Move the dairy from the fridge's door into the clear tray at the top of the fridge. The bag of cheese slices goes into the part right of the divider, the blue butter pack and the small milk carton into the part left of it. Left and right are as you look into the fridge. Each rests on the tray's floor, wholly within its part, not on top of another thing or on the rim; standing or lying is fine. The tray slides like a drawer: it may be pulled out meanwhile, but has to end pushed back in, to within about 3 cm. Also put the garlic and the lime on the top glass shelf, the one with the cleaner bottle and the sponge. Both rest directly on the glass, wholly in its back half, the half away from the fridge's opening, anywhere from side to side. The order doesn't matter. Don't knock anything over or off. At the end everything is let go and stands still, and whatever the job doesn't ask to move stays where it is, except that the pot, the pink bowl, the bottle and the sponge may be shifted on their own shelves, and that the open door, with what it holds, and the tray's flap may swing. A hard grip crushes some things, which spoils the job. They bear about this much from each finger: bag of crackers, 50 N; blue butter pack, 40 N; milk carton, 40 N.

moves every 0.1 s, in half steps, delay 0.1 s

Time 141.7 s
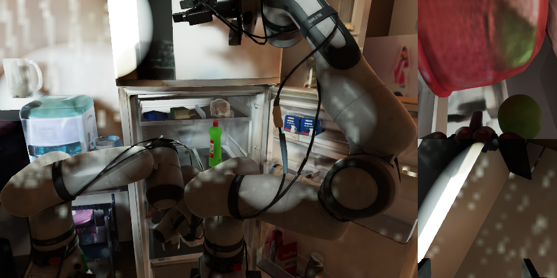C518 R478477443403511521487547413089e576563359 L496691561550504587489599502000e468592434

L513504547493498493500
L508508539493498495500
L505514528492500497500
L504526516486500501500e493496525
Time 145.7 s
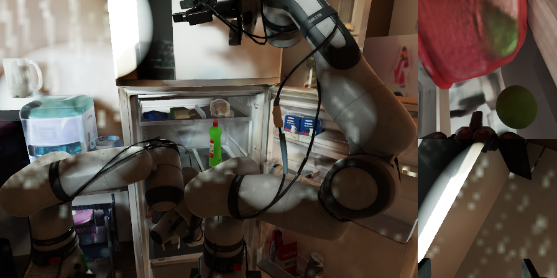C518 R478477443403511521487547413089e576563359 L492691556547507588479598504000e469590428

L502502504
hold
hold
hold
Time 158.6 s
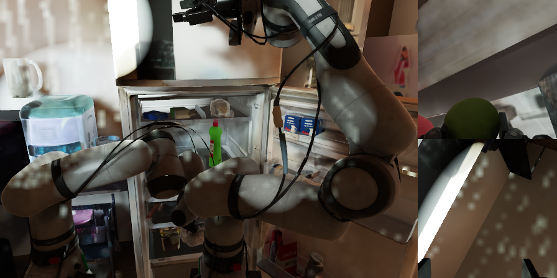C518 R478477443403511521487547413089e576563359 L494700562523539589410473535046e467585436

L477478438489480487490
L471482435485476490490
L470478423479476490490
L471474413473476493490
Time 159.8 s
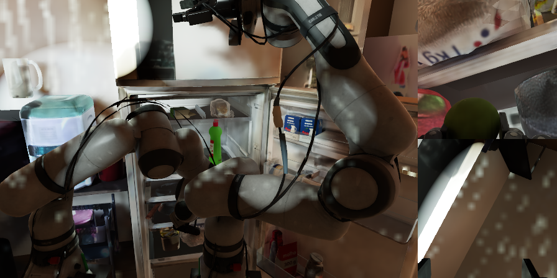C518 R478477443403511521487547413089e576563359 L488688529507556582403483520046e465558417

L494392420500506516490
L491386431504508522490
L488378445509512525490
L489372455511516529490e437420418
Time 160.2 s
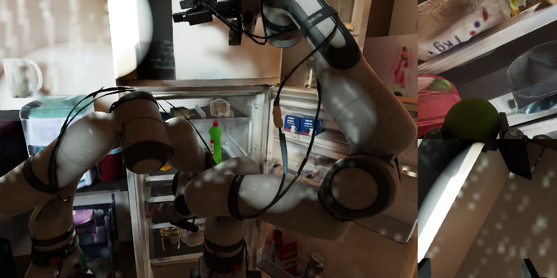C518 R478477443403511521487547413089e576563359 L487675520505555584406473523046e460549405

L491370471514518533490
L490368483516520537490
L490370499518520538490
L489374509520520540490
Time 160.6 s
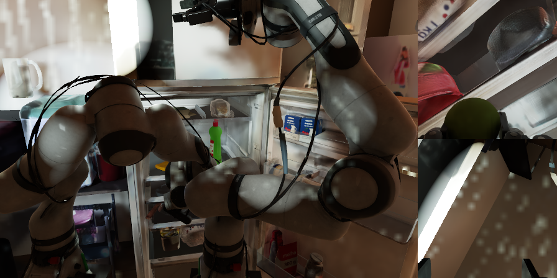C518 R478477443403511521487547413089e576563359 L484657515504550587416454530046e452539394

L488384519520518540490
L489388527521518542490
L490396537521518542490
L489400543521516542490
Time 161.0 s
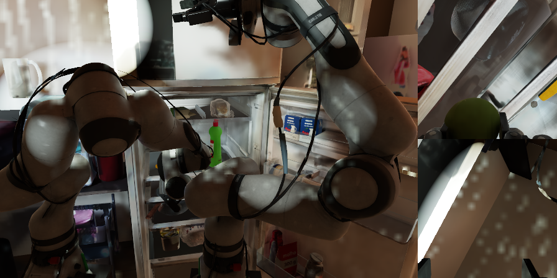C518 R478477443403511521487547413089e576563359 L479642518501542591436431533046e444532389

L487406550519516544490
L488408556519516544490
L488412560519516546490
L488416562519518546490
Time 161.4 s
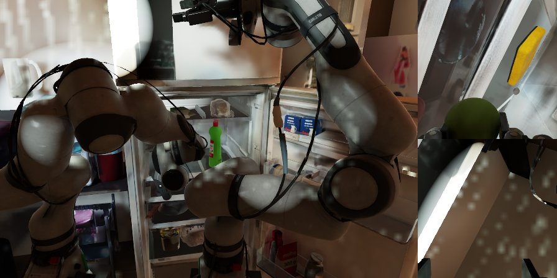C518 R478477443403511521487547413089e576563359 L472633524497537593458416533046e442530389

L490422561519518548490e517522486
L491426563519518548490
L493432563519516548490
L495436565517516548490
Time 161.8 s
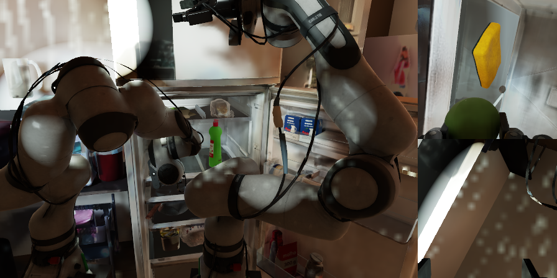C518 R478477443403511521487547413089e576563359 L467628530496533594480407532046e442530389

L501438564517518548490
L507442564515518551490
L513446563515518551490
L517450561513518551490
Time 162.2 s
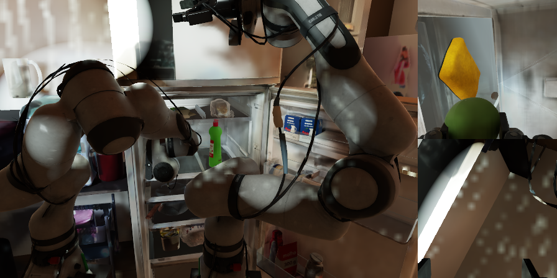C518 R478477443403511521487547413089e576563359 L461624536495528596508405529046e445532391

L518458560511520551490
L520466558509520551490
L522474558507518550490e557570506
L522480558505518550490e557574508
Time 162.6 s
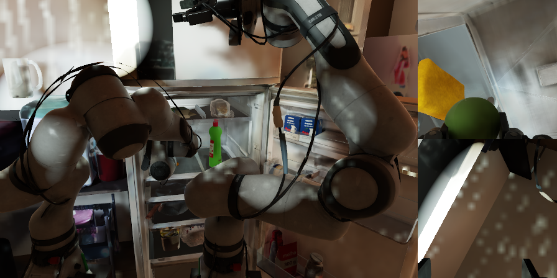C518 R478477443403511521487547413089e576563359 L458621543496524597538411523046e449537393

L524484558506518552490
L522488560506518554490
L523492562506516554490
L521496564504516554490
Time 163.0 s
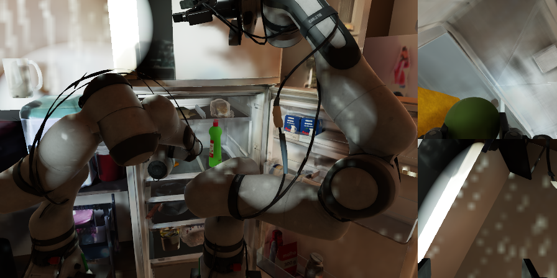C518 R478477443403511521487547413089e576563359 L457622548498522597559422519046e454541396

L519500568502516554490
L518502573502516552490
L516508579502514552490
L515512583502514552490
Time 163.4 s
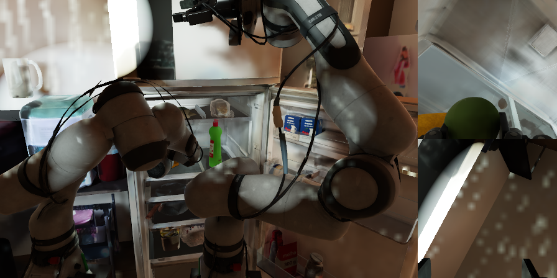C518 R478477443403511521487547413089e576563359 L456624555500522598579441513046e458546401

L514518591500512554490
L512522597500512554490
L509526602500510552490
L507532606499508548490
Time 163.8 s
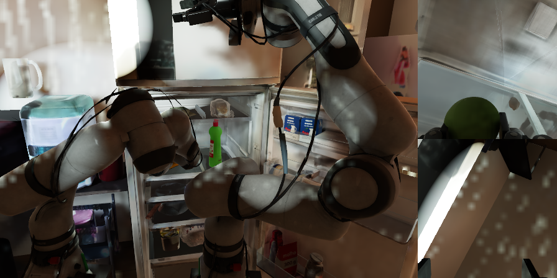C518 R478477443403511521487547413089e576563359 L454627566501522597593463508046e462552410

L507528600498504540490
L508524592496502535490
L513516567497500525490
L515512561496500521490
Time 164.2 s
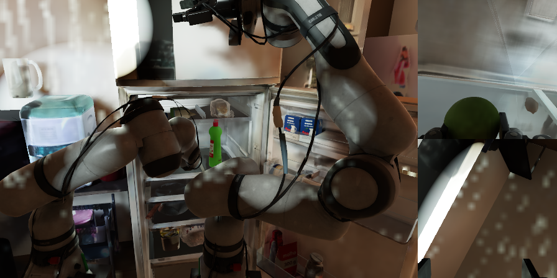C518 R478477443403511521487547413089e576563359 L452632579498524597598483506046e465560422

L516508555496500517490
L517506544496500515490
L513506543495498513490
L510508541495498511490e498522540
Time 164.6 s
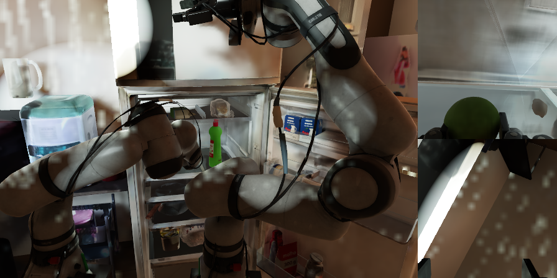C518 R478477443403511521487547413089e576563359 L451633584497525597599489506046e466564427

L512508539497498510490e496518539
L512506533497498506490
L511504529496498504490
L511504529496498504490
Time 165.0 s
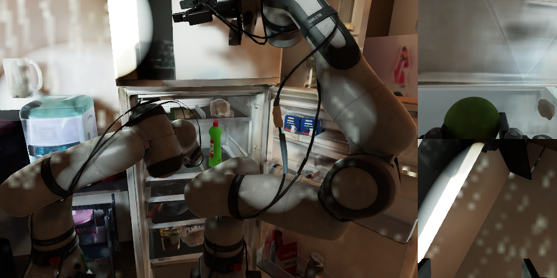C518 R478477443403511521487547413089e576563359 L451634587496525597600494506046e465564430

L513504529494498505490
L513504529494496505490
L513502525
L512502521e498512520
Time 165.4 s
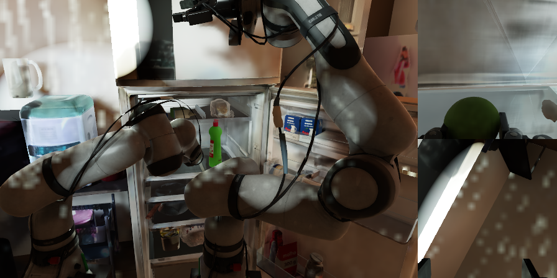C518 R478477443403511521487547413089e576563359 L451634589495526596600496506046e465565433

L514502517
L513502513
L515502512498498498519
L513502513498498498519
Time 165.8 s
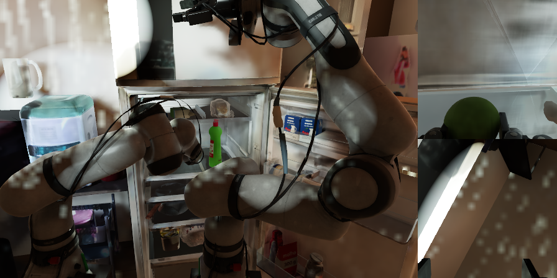C518 R478477443403511521487547413089e576563359 L451634590494527596600497507046e464565434

L511500511498500498519
L507502509500500500513
L502504504e502512504
L500506500
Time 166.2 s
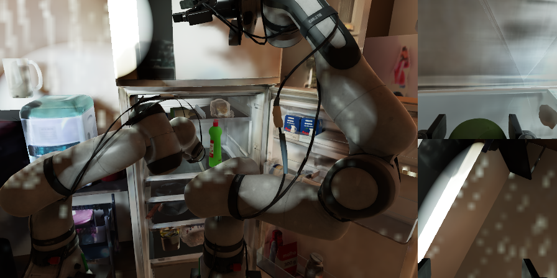C518 R478477443403511521487547413089e576563359 L452634592494527596600496507065e464565435

L500504498
hold
hold
hold
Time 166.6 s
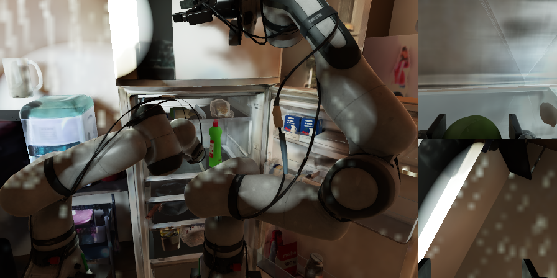C518 R478477443403511521487547413089e576563359 L452635592494527596600497507065e464566436

hold
hold
hold
hold
hold
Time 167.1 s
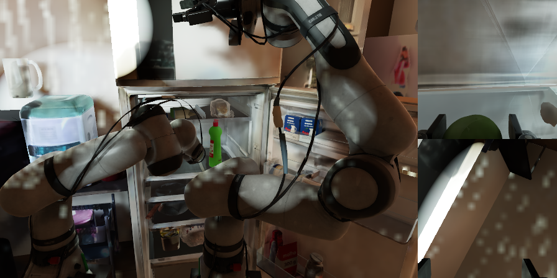C518 R478477443403511521487547413089e576563359 L452635592494527596600497507065e464566436

hold
hold
hold
hold
